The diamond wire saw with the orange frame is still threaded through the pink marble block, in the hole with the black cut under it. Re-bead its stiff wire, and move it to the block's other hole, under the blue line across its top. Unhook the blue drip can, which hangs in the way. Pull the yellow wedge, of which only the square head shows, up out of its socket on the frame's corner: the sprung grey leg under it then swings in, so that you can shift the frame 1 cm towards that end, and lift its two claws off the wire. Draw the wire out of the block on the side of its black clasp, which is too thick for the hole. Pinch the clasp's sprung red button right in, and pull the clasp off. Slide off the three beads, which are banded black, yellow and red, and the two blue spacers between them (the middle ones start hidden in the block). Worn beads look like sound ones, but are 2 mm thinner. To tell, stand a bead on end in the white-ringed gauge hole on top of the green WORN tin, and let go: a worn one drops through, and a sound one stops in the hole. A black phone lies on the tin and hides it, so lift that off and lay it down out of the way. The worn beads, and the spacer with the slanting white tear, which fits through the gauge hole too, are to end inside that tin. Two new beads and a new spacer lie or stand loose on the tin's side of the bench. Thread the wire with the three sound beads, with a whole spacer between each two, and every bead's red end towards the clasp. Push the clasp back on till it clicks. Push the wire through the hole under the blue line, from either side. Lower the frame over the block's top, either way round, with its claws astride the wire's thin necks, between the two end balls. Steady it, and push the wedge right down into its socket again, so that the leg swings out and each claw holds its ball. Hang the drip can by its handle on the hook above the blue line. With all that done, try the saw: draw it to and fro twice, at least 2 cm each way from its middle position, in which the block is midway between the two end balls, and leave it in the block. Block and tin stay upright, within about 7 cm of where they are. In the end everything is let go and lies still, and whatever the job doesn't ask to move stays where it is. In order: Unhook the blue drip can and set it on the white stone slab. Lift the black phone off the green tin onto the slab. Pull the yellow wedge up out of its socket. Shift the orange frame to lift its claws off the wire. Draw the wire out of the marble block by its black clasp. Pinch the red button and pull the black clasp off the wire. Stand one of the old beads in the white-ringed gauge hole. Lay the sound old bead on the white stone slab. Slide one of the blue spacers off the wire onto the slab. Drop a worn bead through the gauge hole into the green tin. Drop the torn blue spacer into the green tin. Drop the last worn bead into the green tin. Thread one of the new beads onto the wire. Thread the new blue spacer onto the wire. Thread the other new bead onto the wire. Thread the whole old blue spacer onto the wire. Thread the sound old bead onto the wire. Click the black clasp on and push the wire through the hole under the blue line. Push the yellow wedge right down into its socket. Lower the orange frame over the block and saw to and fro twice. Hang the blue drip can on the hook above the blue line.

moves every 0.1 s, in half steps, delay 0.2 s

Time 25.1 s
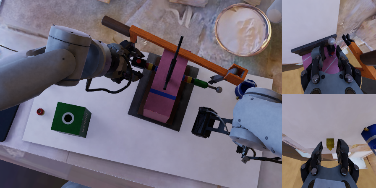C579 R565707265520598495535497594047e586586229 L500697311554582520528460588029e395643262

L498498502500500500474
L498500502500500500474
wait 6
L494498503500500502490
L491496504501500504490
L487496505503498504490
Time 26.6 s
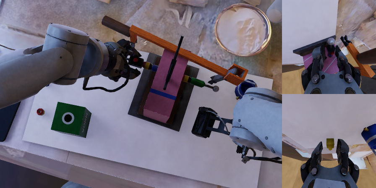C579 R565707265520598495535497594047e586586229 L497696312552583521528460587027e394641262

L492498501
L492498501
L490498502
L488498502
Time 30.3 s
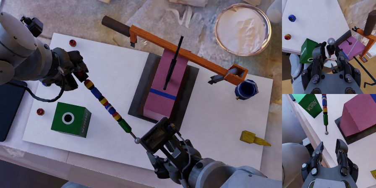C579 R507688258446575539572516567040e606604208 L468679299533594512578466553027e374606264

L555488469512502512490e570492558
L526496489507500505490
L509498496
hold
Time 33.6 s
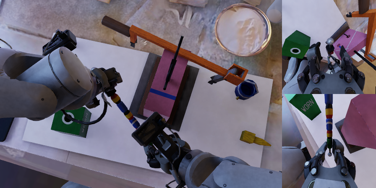C579 R502697263443572540570516569017e602610214 L482676291523595522582469547059e388605277

L496504501
L496504501
L496504501
L496504501
L496504501
L496504501
L498502500500508492500
L500502500503518481500
L499502496503524473500
L499504494502528467500
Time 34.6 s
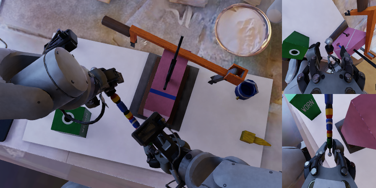C579 R502697263443572541570516569017e602610214 L483676292530593522583464543060e386605275

L497504494502528469500e450478450
L493506497503526475500e462478460
L492504501504524479500
L492504501505522481500
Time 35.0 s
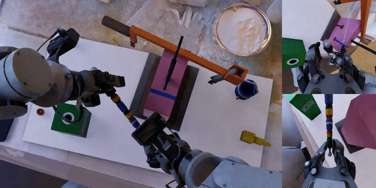C579 R502697263443572541570516569017e602610214 L484675290555582515579443524060e375603265

L494506499503522483500
L496506499503522481500
L496504503505522481500
L494508501505522483500
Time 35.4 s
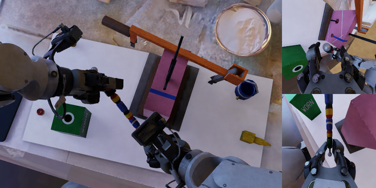C579 R502697263443572541570516569017e602610214 L485675290569572506571430507060e371602261

L496506501512528477500
L496506499517532472500
L496508499517532472500
L498508498519534472500
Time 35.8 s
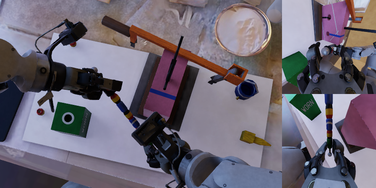C579 R502697263443572541570516569017e602610214 L485674290581558496557419487060e371603260

L498508500515524481500
L498510500508514490500
L500504498503506495460
L500504498500502500460
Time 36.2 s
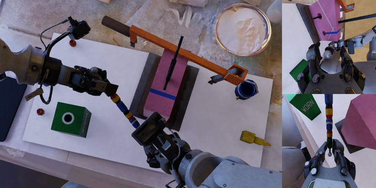C579 R502697263443572541570516569017e602610214 L484674290588544484537413467060e372605262

L500502498500500500460
L500502498500500500472
L502500498500500500477
L502500498498500498477
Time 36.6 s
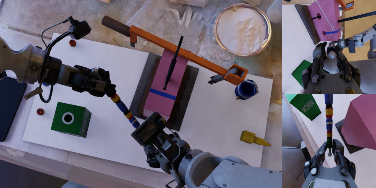C579 R502697263443571541570516569017e602610214 L484675290589543483536413465024e373606263

L502500498498500498477
hold
hold
hold
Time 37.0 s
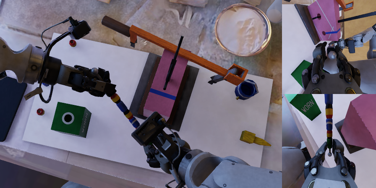C579 R502697263443571541570516569017e602610214 L484675290589543483536413466024e373606263

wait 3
L498498500
L495494505
L493494507
L492492512
L492490514
L492490514
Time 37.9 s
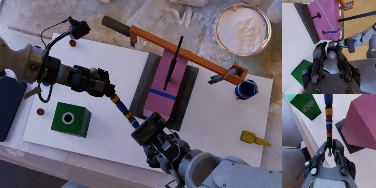C579 R502697263443571541570516570017e602610214 L483675290589543482535413467024e373606263

L493490516
L493490516
L493490516
L492490514
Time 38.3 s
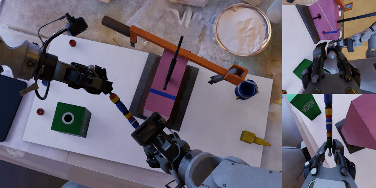C579 R502697263443571541570516570017e602610214 L482674291589543482535413467024e373605262

L493490516
L492490514
L496492511
L498496509
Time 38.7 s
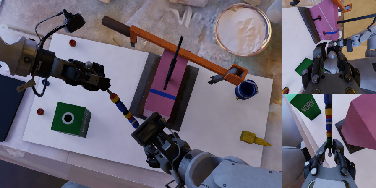C579 R502697263443571541570516570017e602610214 L481672293589543482535413467024e372605262

L499496506
L499496506
L499496506
L499496504
L499496504
L499496506
L499496506
L499496504
L499496504
L499496506
L501496506
L501496504
L499496504
L499496506
L501496506
L501496504
L499496504
L499496506
L501496506
L501496504
L499496504
L499496506
L499496506
L491488516
L481480528
L482498534512494510490
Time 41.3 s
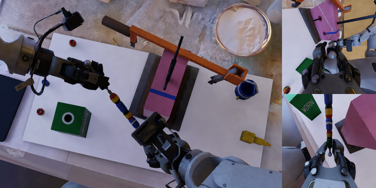C579 R502697263443572541570516569017e602610214 L480672293589543482535413467024e372604262

L489520530520490521490
R490500500507502507490 L495538527528486531490
R484498499515506515490 L492552534536480542490
R472500491525512526490 L492556534539480546490
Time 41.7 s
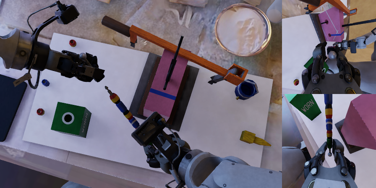C579 R502697264443570542570516569017e602611214 L477675299584554491547421461024e371603261

R463502489533514534490 L494556532541482543490
R462506481527512534490 L498558531541482543490
R469510486524514528490 L497562527539480546490
R476506490518510521490e485564476 L500556520534484540490e551554541
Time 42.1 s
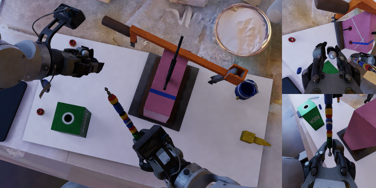C579 R495695264435544562573516566017e601623209 L473691309554579528580462453024e375606264

R479506488509504515490e488546480 L503550518529488535490e556560538
R491500496503502507490 L505542513519490523490
R496500499 L507536507510496510490
R498496502 L499534504505498505490
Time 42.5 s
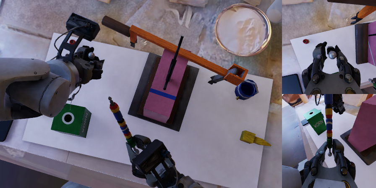C579 R492696262434531568575518564017e599632206 L473701313530582549590492457024e383613271

R498498500 L496532503
L497518505502500500519
L499504504502500500519
R496496501 L498500502500498502516
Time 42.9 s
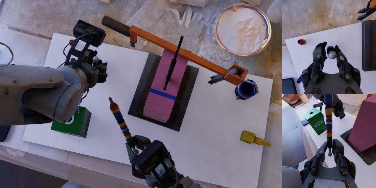C579 R492696262434531568575518564017e599633206 L473707314527582551591496458025e387618273

R498496500 L499498504
L499496504
L497496507
L499496506
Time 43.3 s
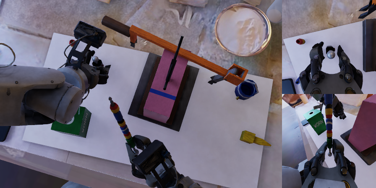C579 R492696262434531568575518564017e599633206 L473708313526582551591497458042e387618273

L499496506
L497496507
L497498507
L499498506
L499496504
L499496504
L499496504
L499496504
L499496504
L499496504
L499496504
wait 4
L497480493
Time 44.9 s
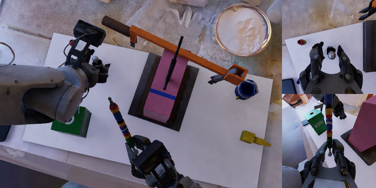C579 R492696262434531568574518564017e599633206 L473707314526582552591497459042e387617273

L493458485
L492448477495508495500
L489448474488516492500
L476440470474528493496
L471426465464540491500
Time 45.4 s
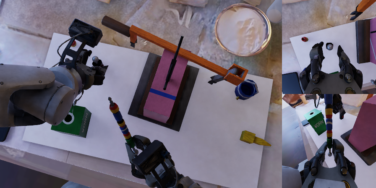C579 R492696262434531568574518564017e599633206 L472699310530583548589493455042e382612270

L469408477463540489495
L476402480461540487500
L494402479466542480500
L507408472471542475500
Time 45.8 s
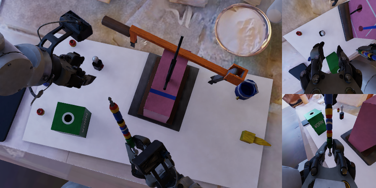C579 R492696262434531568574518564017e599633206 L467684300546588510570470435037e372601262

L528432454483542466500
L548454440494540458500
L551484425504534458500
L553504425513530459500e497524493
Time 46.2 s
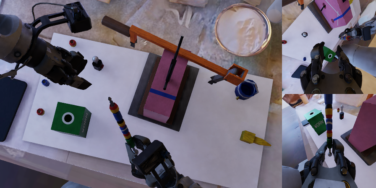C579 R492696262434531568574518564017e599633206 L473665289565572475531445423037e371599260

L545514439509520474500e502528502
L543514459505510485500
L541508478502506491500
L535506489
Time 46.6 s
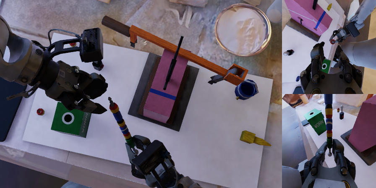C579 R492696262434531568574518564017e599633206 L482666279574560470509448415037e371602260

L520504496498502500464
L508502499498502500464
L502502502500500500478
L502502500500500498484
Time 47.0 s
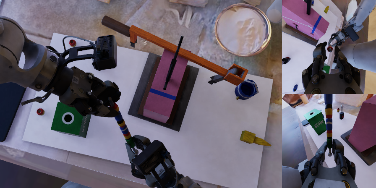C579 R492696262434531568574518564017e599633206 L487667277575559469506447415020e373604263

L502500500500500498484
L500502498500500500484
hold
hold
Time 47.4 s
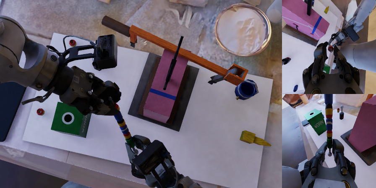C579 R492696262434531568574518564017e599633206 L487667277575558469505448415017e373604263

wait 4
L494480511
L488460523
L487440539
L486436543
L478462535508504500490
L470490524513508504490
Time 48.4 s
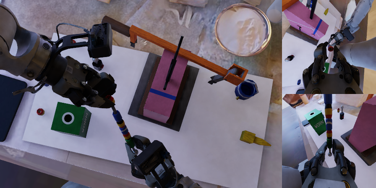C579 R491695262433530568574518564017e599633206 L485659281574558468505446416017e372602262

L460532514521514512490
L453560511530522519490
L452578485534524520490
L453582464538522517490
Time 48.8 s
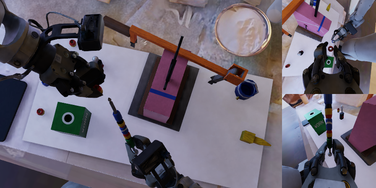C579 R492695262434531568574518564017e599633206 L478661285568567469500458409017e371601261

L439564446540520509490
L424546445541518502490
L437532457529512501490
L458524469516508501490
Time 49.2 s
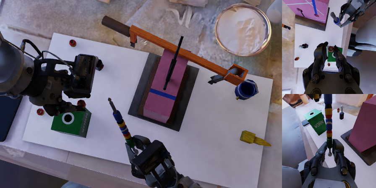C579 R492696262434531568574518564017e599633206 L466675279557580483488488401017e366599254

L479526488508504500490
L493530495
L500520498
L500506498
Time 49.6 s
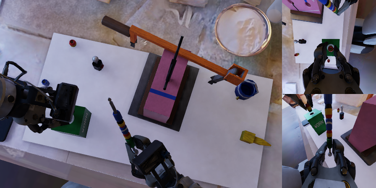C579 R492696262434531568574518564017e599633206 L459681274556582490483500402017e362594244

hold
hold
L500500502498500500517
L500500502498500500517
L501500504500500500514
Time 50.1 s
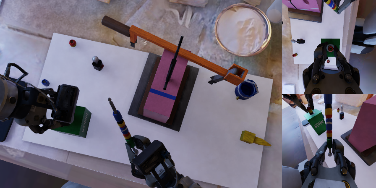C579 R492696262434531568574518564017e599633206 L459683274556582489483499402018e362595245

hold
hold
hold
hold
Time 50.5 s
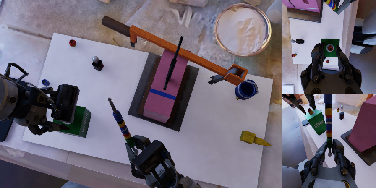C579 R492696262434531568574518564017e599633206 L459683274556582489483499402033e362595245

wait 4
L500500500500500500467
L500500500500500500467
L500500500500500500481
L500500500502500500486
L500500500502500500486
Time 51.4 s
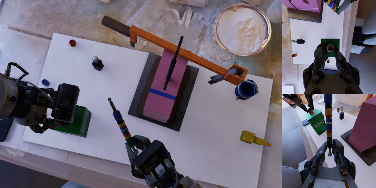C579 R492696262434531568574518564017e599633206 L459683274556582489483499402015e362595245

L500500500500500500486
L498502498
hold
hold
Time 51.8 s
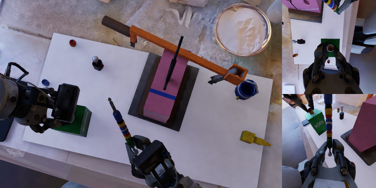C579 R492696262434531568574518564017e599633206 L459683274556582489482500402015e362595245

hold
L500484500
L500468500
L510470521498504502490
L517482537495508507490
L528492564494510509490
L538496580492510510490
